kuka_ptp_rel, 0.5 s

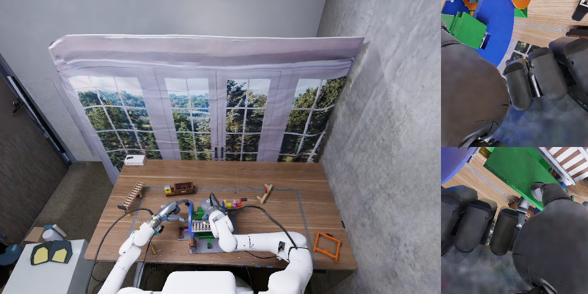R joints -3 -35 -85 -133 -61 -67 54, 479 47 186, 10 -3 -100, -100 2 -10, 3, tips -64 -156 220, -64 -164 222, -35 -148 128, -15 -150 123, 1 -156 117. L joints 64 42 8 -97 6 -20 -13, 506 141 147, 4 -80 -60, 100 5 0, 93, tips -71 117 219, -73 230 218, -27 155 120, -5 155 118, 13 161 109. Camera -129 -55 1312, 70 1 -71, 1 -100 -1

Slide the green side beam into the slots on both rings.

R: PTP_REL {A1 -3.49, A2 0.43, A3 3.46, A4 0.52, A5 -3.57, A6 2.97, A7 2.53}
R: GRIP(0.0)
L: PTP_REL {A1 -0.72, A2 -1.27, A3 1.63, A4 0.72, A5 1.64, A6 0.17, A7 1.05}
L: GRIP(94.9)
